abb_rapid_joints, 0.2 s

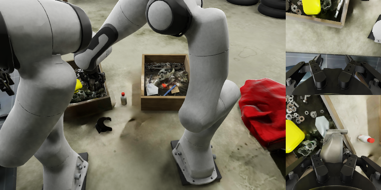R joints 31 20 19 -117 -10 135 29, 393 159 155, 1 -1 -100, -32 -95 0, 66. L joints 69 -36 -32 -154 -21 120 78, 292 503 273, 0 0 -100, -94 -34 0, 70. Camera -356 -4 794, 70 -10 -71, -14 -99 0
T_ROB_R: MoveAbsJ [30.5,19.8,19.0,-116.8,-9.9,135.4,29.1], vmax, fine, tool0;
T_ROB_R: g_MoveTo 66.0;
T_ROB_L: MoveAbsJ [68.9,-36.2,-31.5,-153.6,-20.8,120.0,78.2], vmax, fine, tool0;
T_ROB_L: g_MoveTo 69.8;

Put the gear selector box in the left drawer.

T_ROB_R: MoveAbsJ [30.4,29.2,17.7,-101.7,-10.8,129.1,25.9], vmax, fine, tool0;
T_ROB_R: g_MoveTo 25.9;
T_ROB_L: g_MoveTo 69.7;
